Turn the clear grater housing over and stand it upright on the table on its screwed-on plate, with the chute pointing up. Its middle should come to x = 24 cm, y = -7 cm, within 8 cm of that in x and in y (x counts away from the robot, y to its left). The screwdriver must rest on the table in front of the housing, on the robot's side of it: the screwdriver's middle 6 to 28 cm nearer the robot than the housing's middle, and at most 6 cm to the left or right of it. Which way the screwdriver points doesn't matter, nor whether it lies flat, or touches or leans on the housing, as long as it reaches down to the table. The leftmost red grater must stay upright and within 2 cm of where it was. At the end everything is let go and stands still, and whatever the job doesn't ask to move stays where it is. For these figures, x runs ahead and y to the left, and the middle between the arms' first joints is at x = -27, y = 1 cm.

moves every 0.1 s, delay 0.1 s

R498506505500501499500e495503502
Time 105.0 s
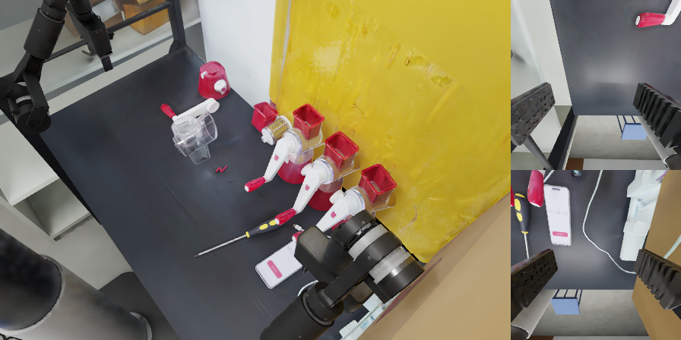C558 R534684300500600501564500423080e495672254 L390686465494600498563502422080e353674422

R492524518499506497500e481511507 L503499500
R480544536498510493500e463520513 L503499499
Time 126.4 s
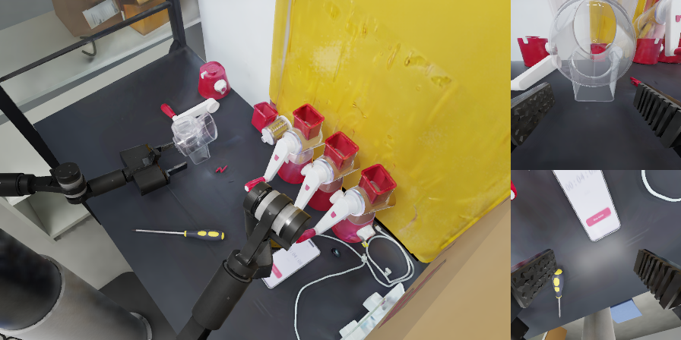C558 R502707324501600500511500401080e468683262 L447723408583516554554500416080e302694362

L510500507e509505528
L511499506
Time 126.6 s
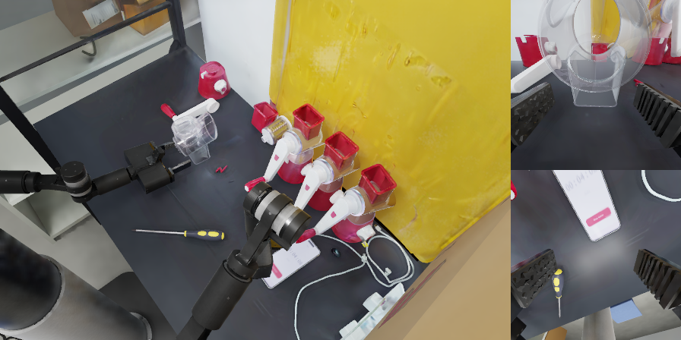C558 R502707324501600500511500401080e468683262 L450723410582516554555500416080e305695366

L512500507
L513500509e513502520
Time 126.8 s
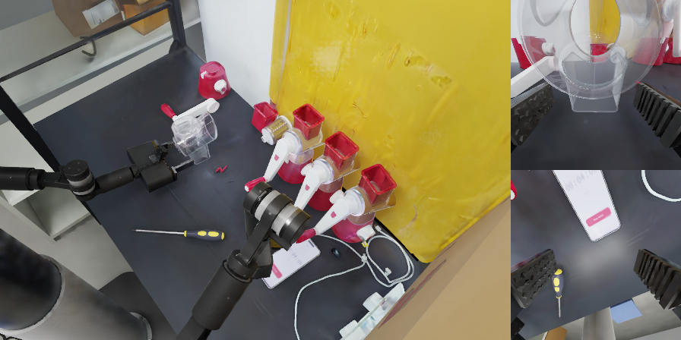C558 R502707324501600500511500401080e468683262 L451724411583516554555501416080e307695369

L512500509e513502524
L511499508
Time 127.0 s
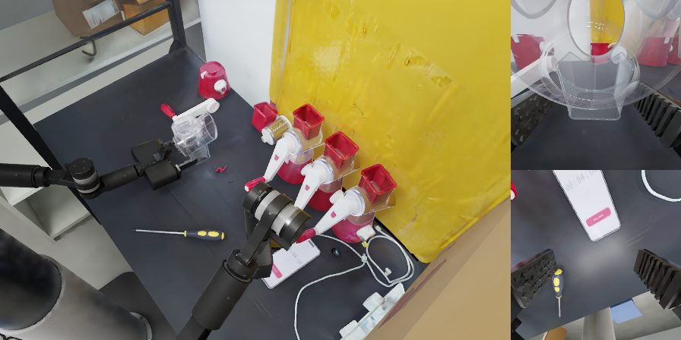C558 R502707324501600500511500401080e468683262 L454724413582516554555500417080e309695372

L506499504500500500460
L502500501500500500460
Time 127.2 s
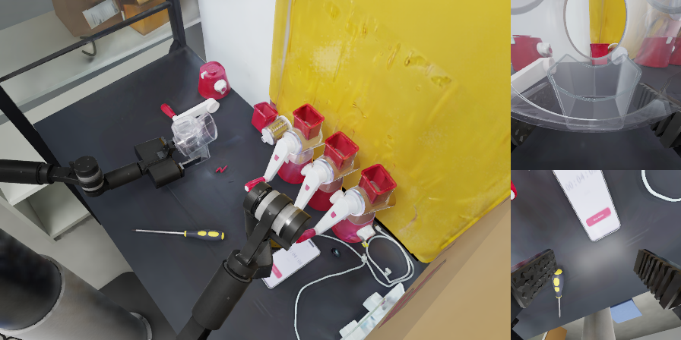C558 R502707324501600500511500401080e468683262 L455724414583516554555501416074e311696375

L501500500500500500460
L500500500500500500460
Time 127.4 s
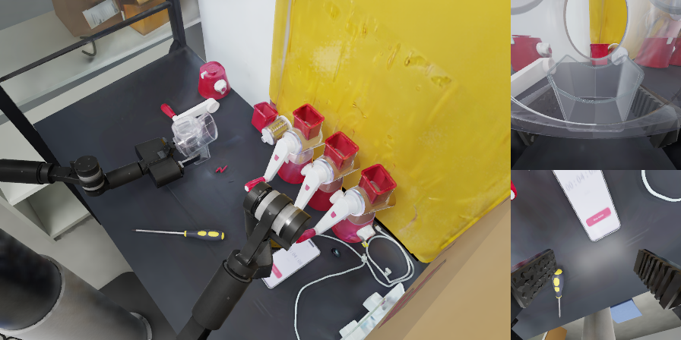C558 R502707324501600500511500401080e468683262 L456724414583516554555500416068e311696375

L500500500500500500460
L501486499
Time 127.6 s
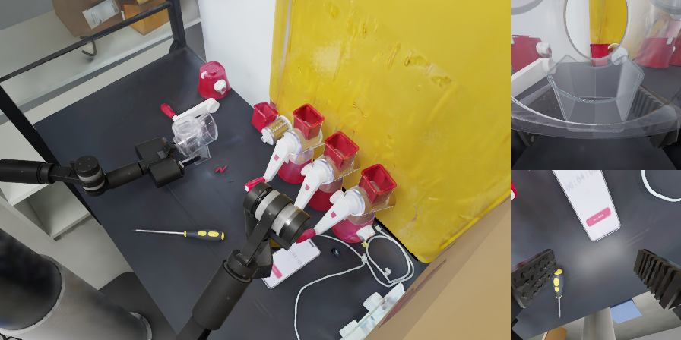C558 R502707324501600500511500401080e468683262 L456724414583516554555500416068e311696375

L502472497
L511462487501500496490e508500505
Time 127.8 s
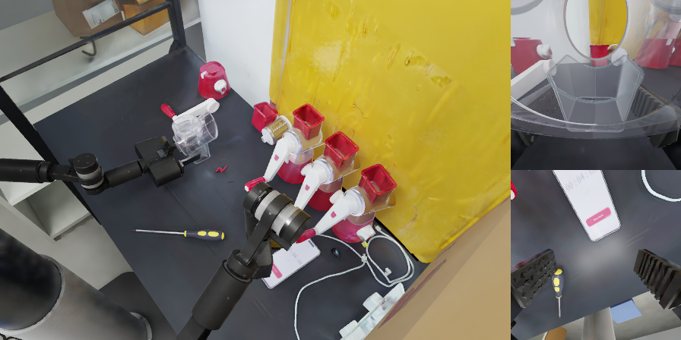C558 R502707324501600500511500401080e468683262 L456720414582517554555501416068e311696375

L520458477503500494490e518499505
L525456472505501494490
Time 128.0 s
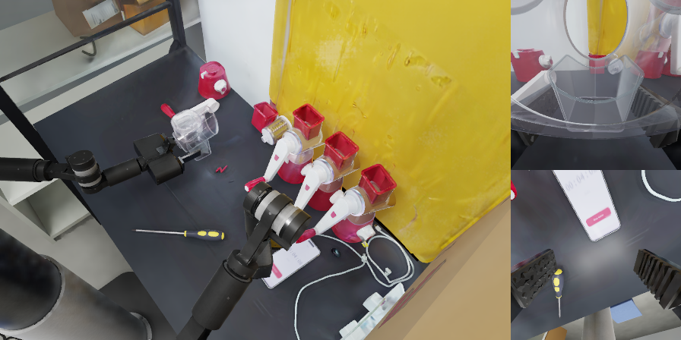C558 R502707324501600500511500401080e468683262 L459713410582514555555500417068e313695375

L525456472504500494490
L524456472503500494490
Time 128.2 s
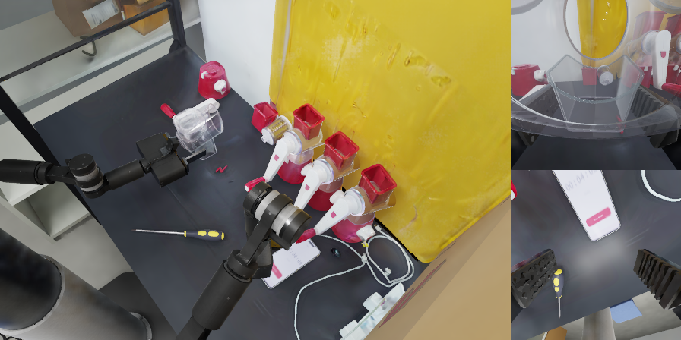C558 R502707324501600500511500401080e468683262 L464704405583508555555501416068e317695374

L524456472503500493490e528496501
L514474484502500496490e518498508
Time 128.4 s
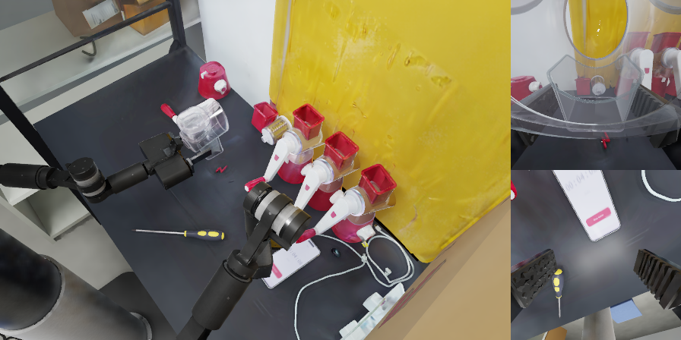C558 R502707324501600500511500401080e468683262 L468695399583504555555500417068e322694372

L506490495
hold
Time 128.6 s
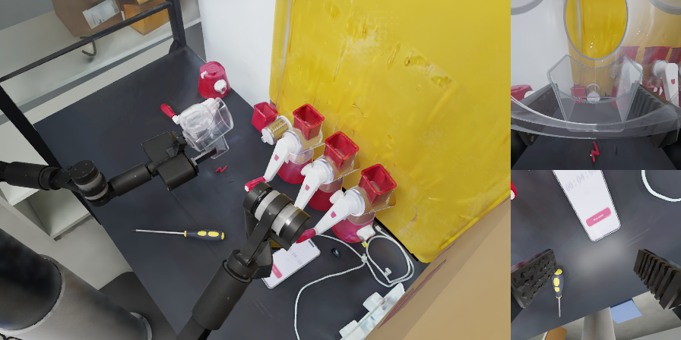C558 R502707324501600500511500401080e468683262 L471690396584500555555500416068e326694373

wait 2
L500500500484500489490
L500500500469500479490
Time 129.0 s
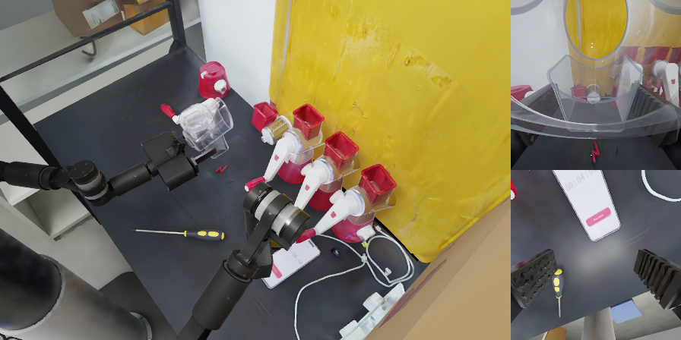C558 R502707324501600500511500401080e468683262 L471690397584500555555494417068e326694373

L500500500462500475490
L500500500457500472490e501500501
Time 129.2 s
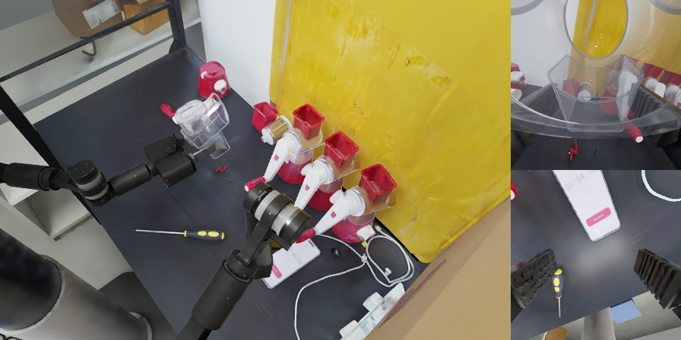C558 R502707324501600500511500401080e468683262 L471690397584500555551462423068e325694372

L500500500456500471490e501500504
L501499500457500470490
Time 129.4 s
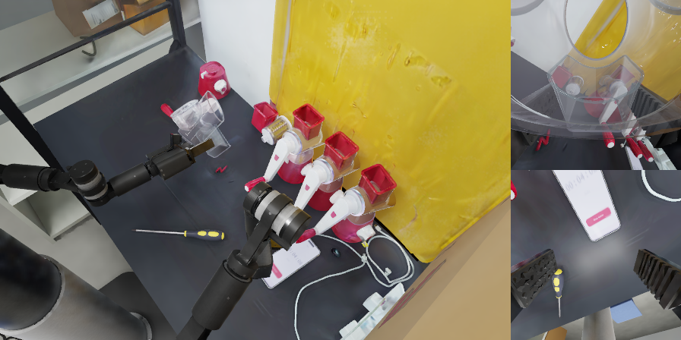C558 R502707324501600500511500401080e468683262 L471691397583501555539428442068e325694371

L500500500457500471490
L500501500457500471490
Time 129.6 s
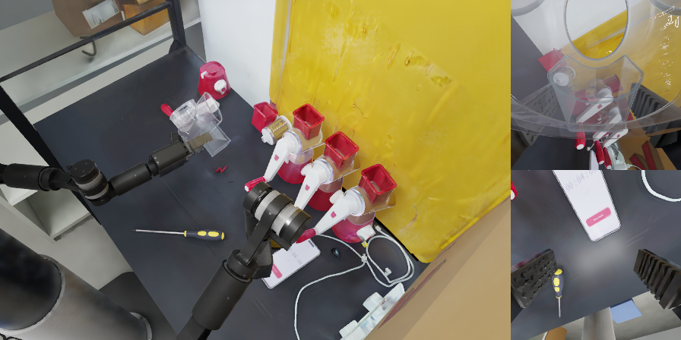C558 R502707324501600500511500401080e468683262 L471690397584500555519406471068e325694370

L499501500456500471490e501500505
L500500500456500471490e502501509
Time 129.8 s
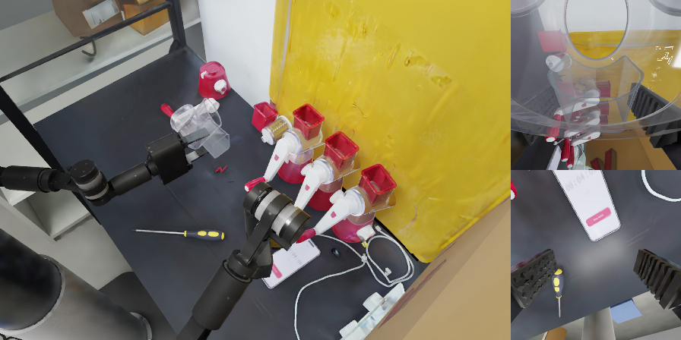C558 R502707324501600500511500401080e468683262 L471690397583500555497400505068e325693369

L501499500457500471490
L500499500457500471490
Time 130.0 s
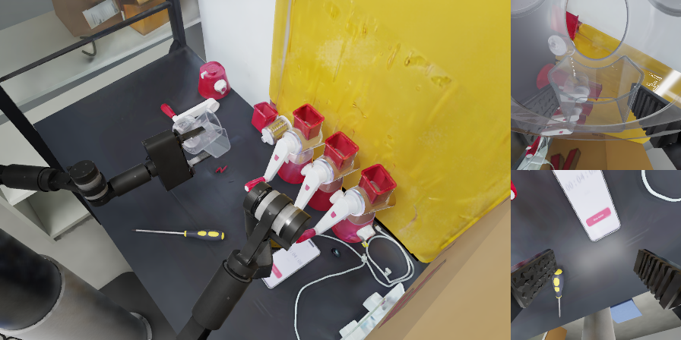C558 R502707324501600500511500401080e468683262 L471690397584501555470416546068e325693370

L500499500457500471490e501500502
L499501500456500471490e501501506
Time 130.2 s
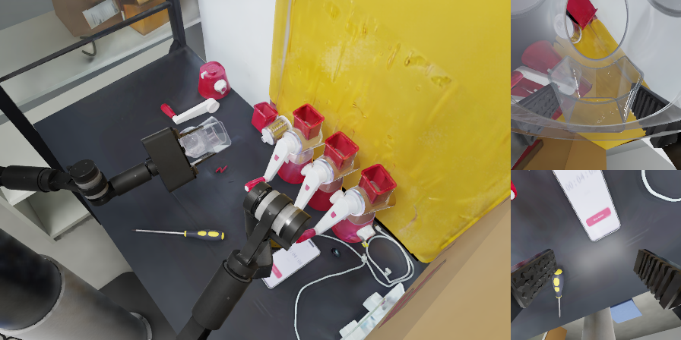C558 R502707324501600500511500401080e468683262 L471690397584501555458437565068e325693369

L500499500461500473490
L500500500466500477490
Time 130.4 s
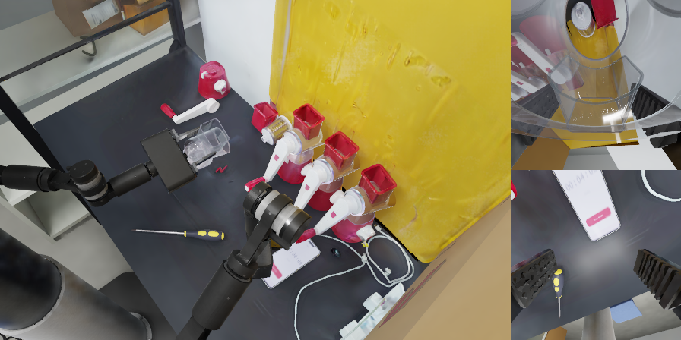C558 R502707324501600500511500401080e468683262 L471691397584501555447472580068e325694370

L500500500482500488490e501500504
L500500500496500498490e502501507
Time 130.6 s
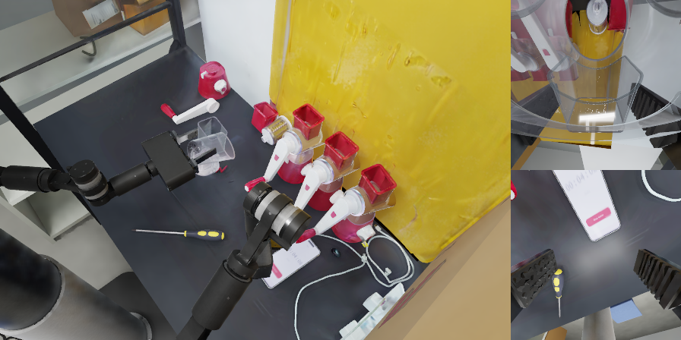C558 R502707324501600500511500401080e468683262 L471691397583501555445498583068e325693369

hold
hold
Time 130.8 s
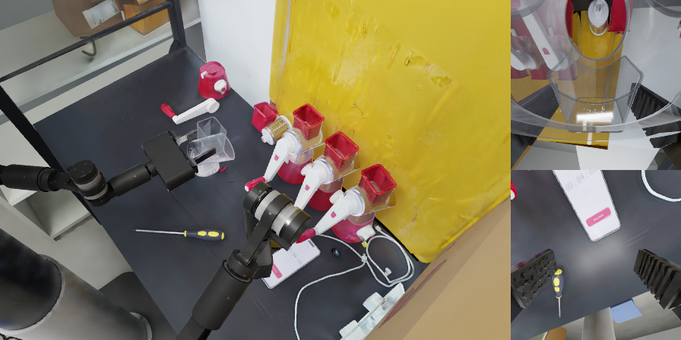C558 R502707324501600500511500401080e468683262 L471691397583501555445500583068e325694370

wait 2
L501502497e501500500
L502507489502502498490e500500501
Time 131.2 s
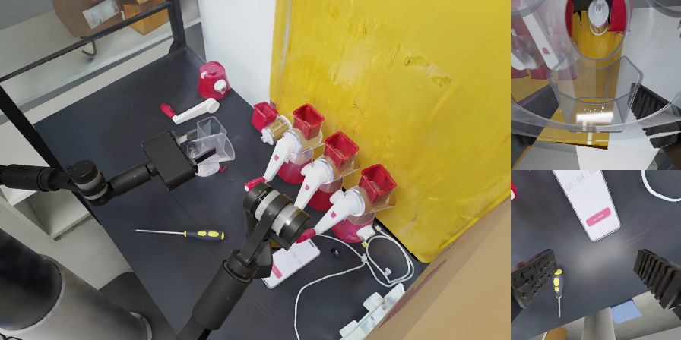C558 R502707324501600500511500401080e468683262 L471691396584501555445500584068e325694370

L503512479503504496490e499501503
L503518469503507495490e499501505
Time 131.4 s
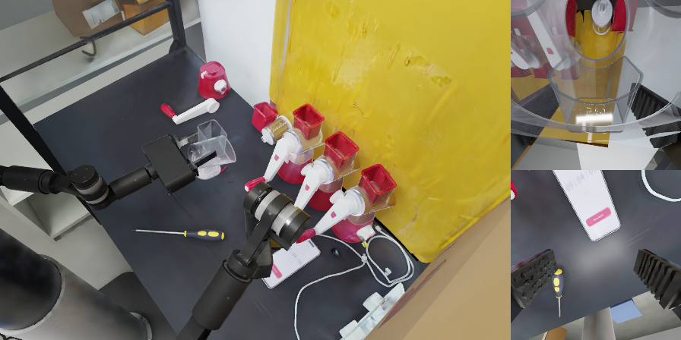C558 R502707324501600500511500401080e468683262 L471692393584498553447501584068e325694371

L503520462504509495490e498501505
L501521459504511495490e498501505
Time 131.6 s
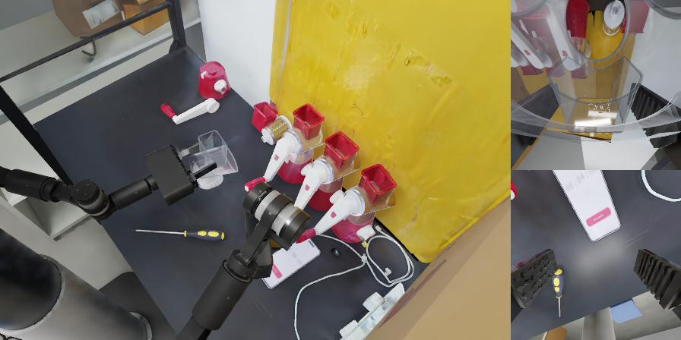C558 R502707324501600500511500401080e468683262 L472696386587493549451501587068e325694371

L499519460503511495490e498501505
L498516467503509497490e498501504
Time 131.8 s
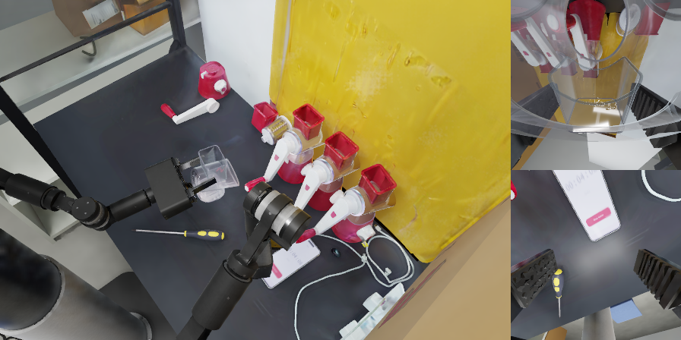C558 R502707324501600500511500401080e468683262 L472701376591487539460501592068e325694373

L498511479502506498490e499501503
L499505492e499500501
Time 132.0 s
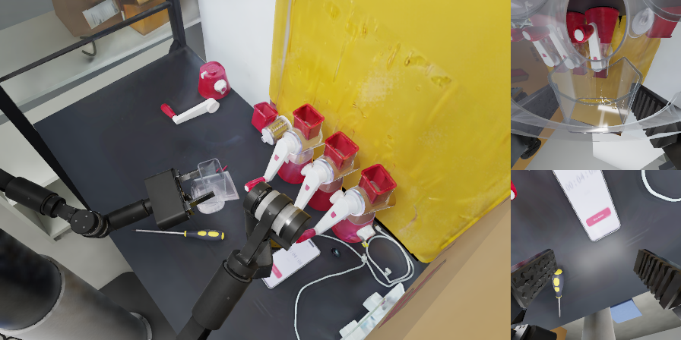C558 R502707324501600500511500401080e468683262 L472703372592486535464500593068e325694373

hold
hold
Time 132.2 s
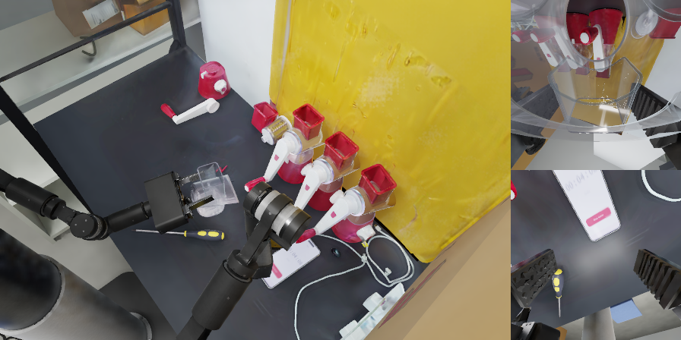C558 R502707324501600500511500401080e468683262 L471704370593485534465500594068e325694373

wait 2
L500504500
L500508500500500501490
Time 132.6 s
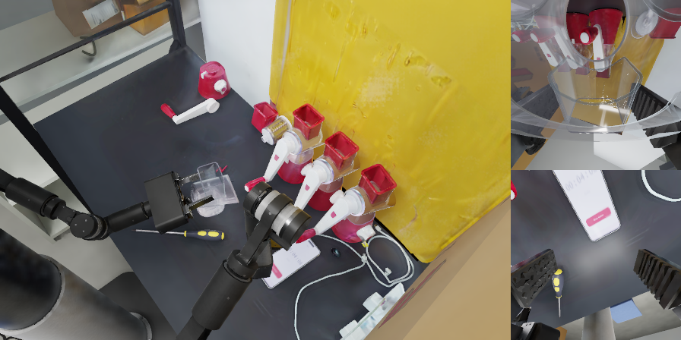C558 R502707324501600500511500401080e468683262 L471704371593485534465500594068e325694373

L500507500
L500505500
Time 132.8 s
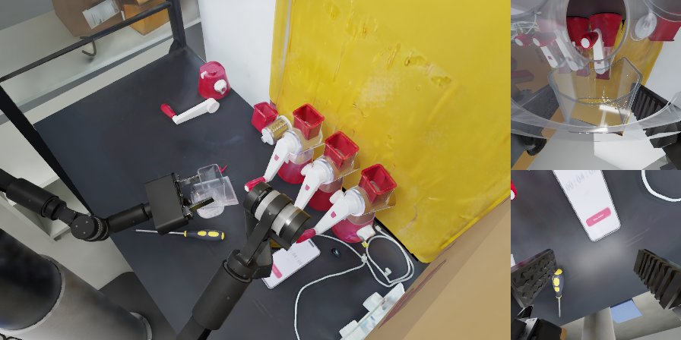C558 R502707324501600500511500401080e468683262 L471706370593486534466500594068e325694373

L500503500e498500492
L500502500e497500490
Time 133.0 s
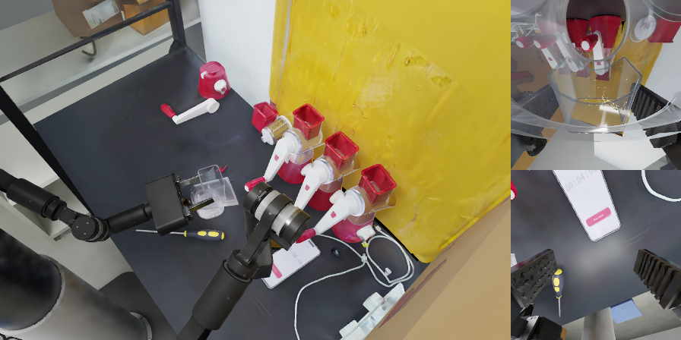C558 R502707324501600500511500401080e468683262 L471706371593486534466499594068e325694373

L500501501500500500514
L500500500500500500512
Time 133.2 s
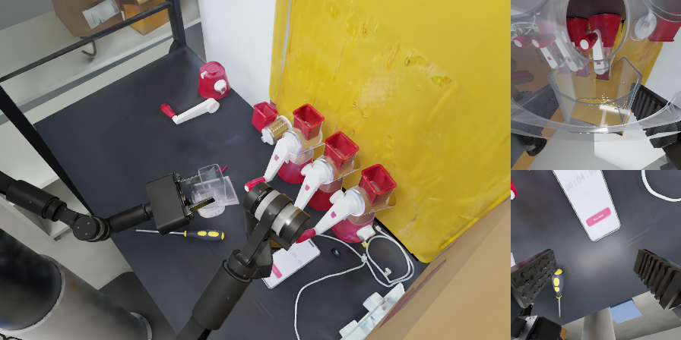C558 R502707324501600500511500401080e468683262 L472706371593486534465499594069e325694371

L500500500500500500509
hold
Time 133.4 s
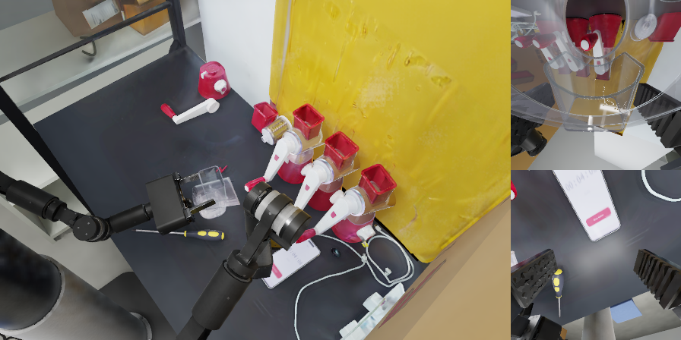C558 R502707324501600500511500401080e468683262 L472706371593486534466499594081e325694371

hold
hold
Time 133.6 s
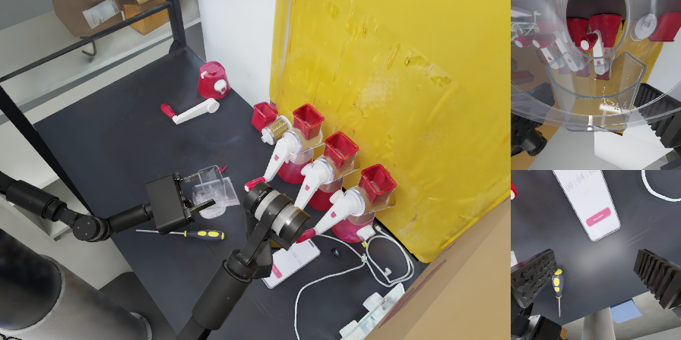C558 R502707324501600500511500401080e468683262 L472706371593486534466499594081e324694371

L493492498
L487484495
L480477493
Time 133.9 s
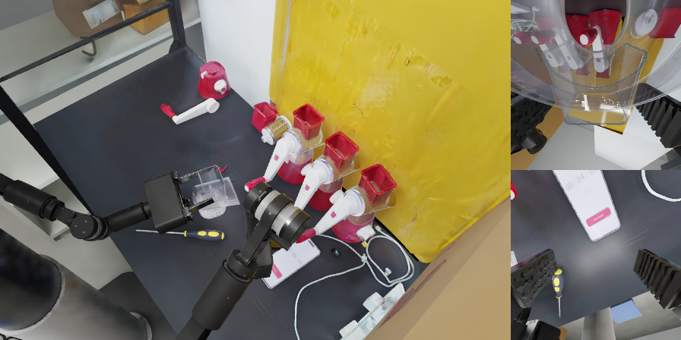C558 R502707324501600500511500401080e468683262 L470703370593485534465499594081e322694370

L476471491
L473469490e465499475
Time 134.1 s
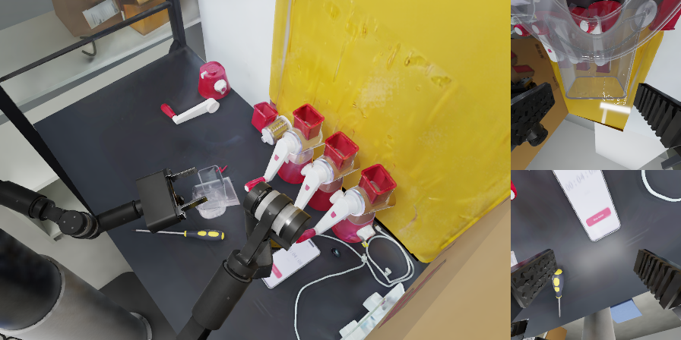C558 R502707324501600500511500401080e468683262 L466697369593485534466498594081e317695368

L473469490e466497472
L483483495
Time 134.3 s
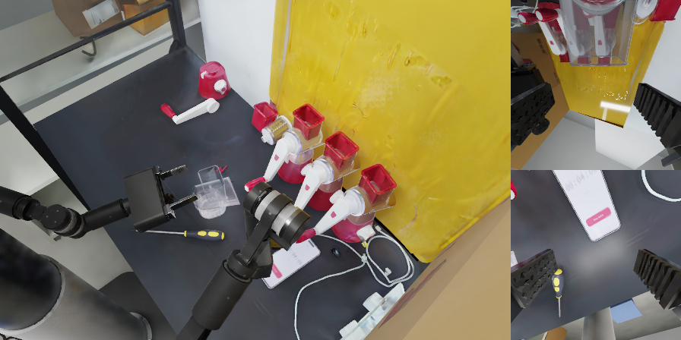C558 R502707324501600500511500401080e468683262 L461690366593485533466498594081e310694363

L494497499
hold
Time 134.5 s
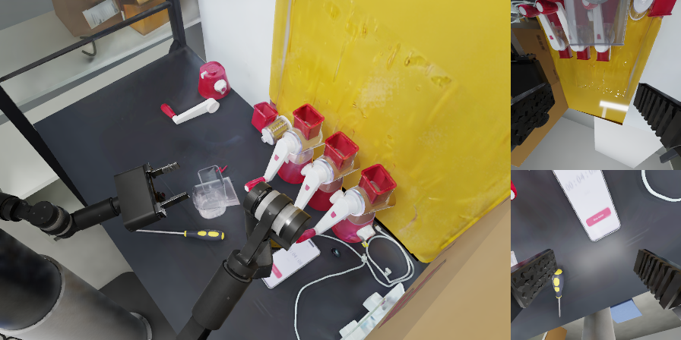C558 R502707324501600500511500401080e468683262 L458688365593485534466499594081e306694360

hold
hold
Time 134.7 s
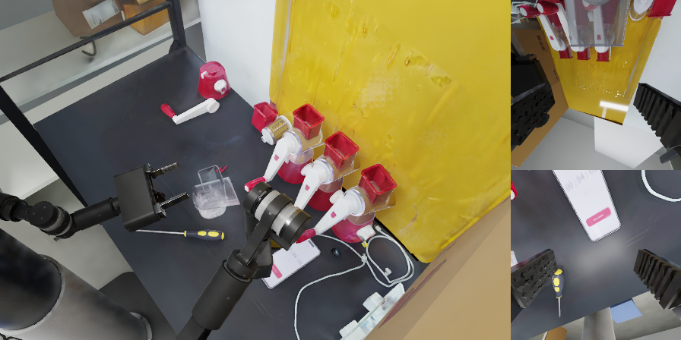C558 R502707324501600500511500401080e468683262 L458688365593485534466499594081e306694360

hold
hold
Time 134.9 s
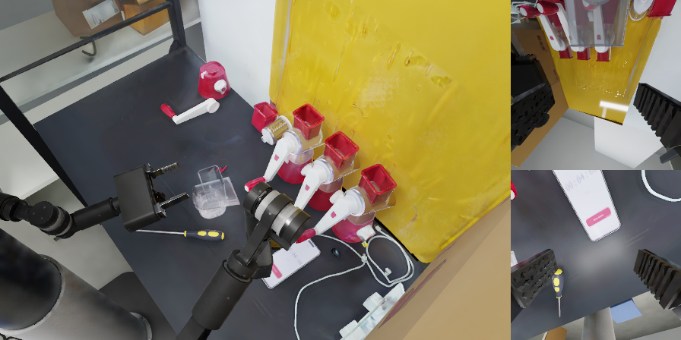C558 R502707324501600500511500401080e468683262 L458688365593485534466499594081e306694360

hold
hold
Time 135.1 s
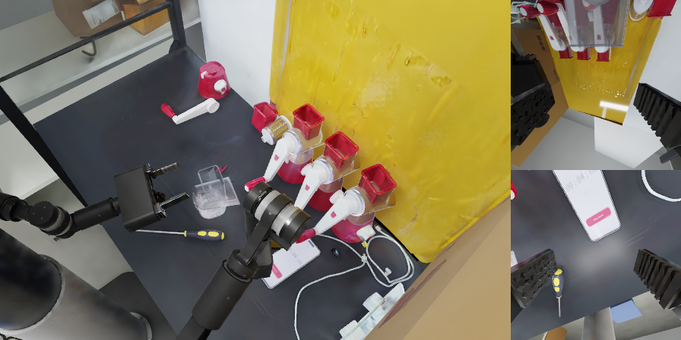C558 R502707324501600500511500401080e468683262 L458688365593485534466499594081e306694360

hold
hold
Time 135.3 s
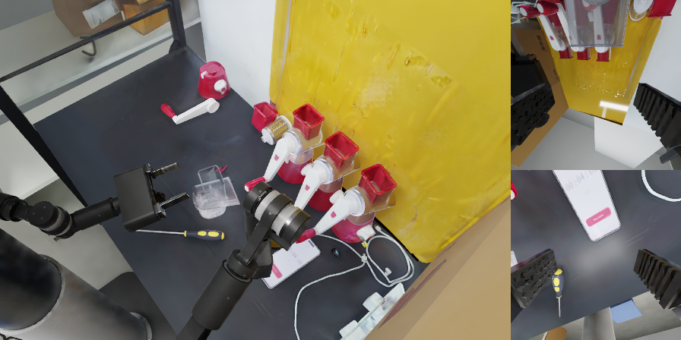C558 R502707324501600500511500401080e468683262 L458688365593485534466499594081e306694360

hold
hold
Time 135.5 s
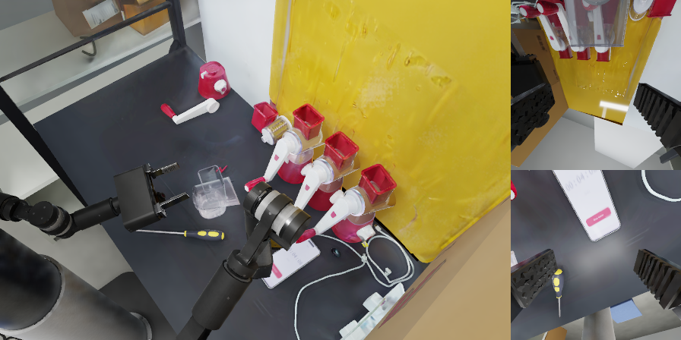C558 R502707324501600500511500401080e468683262 L458688365593485534466499594081e306694360

hold
hold
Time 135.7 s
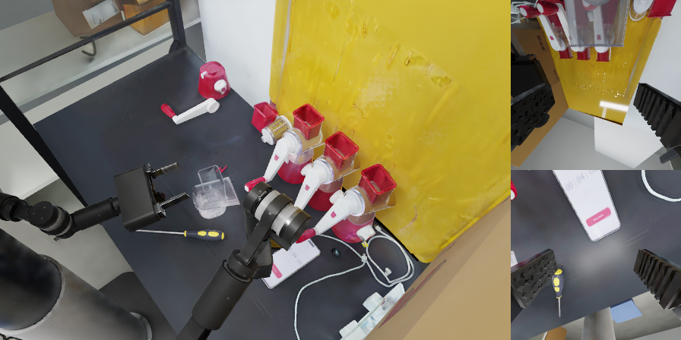C558 R502707324501600500511500401080e468683262 L458688365593485534466499594081e306694360

done
